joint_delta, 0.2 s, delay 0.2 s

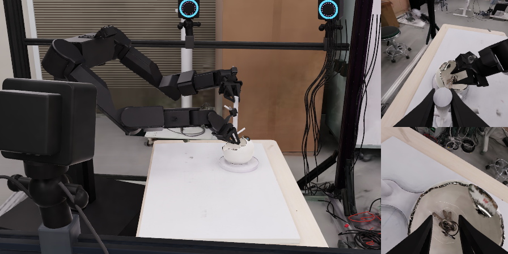R joints -52 -2 42 -45 -15 16 42, 654 47 114, 61 37 -70, 70 -67 25, 34. L joints 48 -22 -14 60 47 -51 -51, 621 166 261, 53 -74 -42, -81 -58 1, 20. Camera 1081 -1664 819, -32 88 -34, 94 34 0

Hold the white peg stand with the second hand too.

R512531507434469481527499 L500500500500500500500480
